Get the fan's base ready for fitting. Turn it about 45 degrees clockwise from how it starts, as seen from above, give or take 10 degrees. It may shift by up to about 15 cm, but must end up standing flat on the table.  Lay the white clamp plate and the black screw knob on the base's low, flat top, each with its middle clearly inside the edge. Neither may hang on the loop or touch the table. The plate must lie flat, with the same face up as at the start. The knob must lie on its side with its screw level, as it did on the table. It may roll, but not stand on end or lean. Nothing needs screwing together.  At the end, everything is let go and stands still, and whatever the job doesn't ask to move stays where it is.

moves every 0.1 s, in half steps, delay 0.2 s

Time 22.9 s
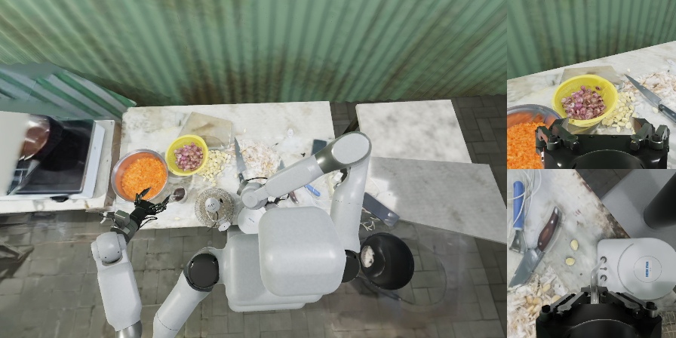C572 R502791308512598517441521422008e568674323 L397762317532557576591504459088e402726173

hold
hold
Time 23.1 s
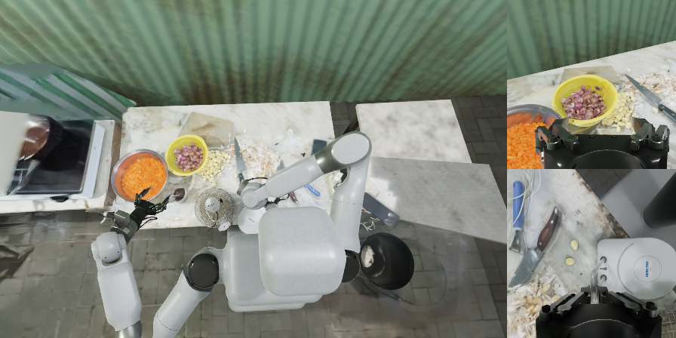C572 R502791308512598517441521422008e568674323 L397762317532557576591504459088e402726173

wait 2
R509496496498510500492
R516488493498522498492
R522488494500532498492
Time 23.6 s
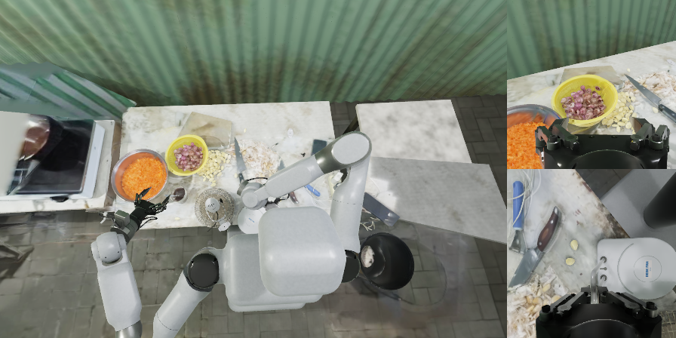C572 R503791308512598517440521423008e568674322 L397762317532557576591504459088e402726173

R521490496502536500492
R524494492500538500492
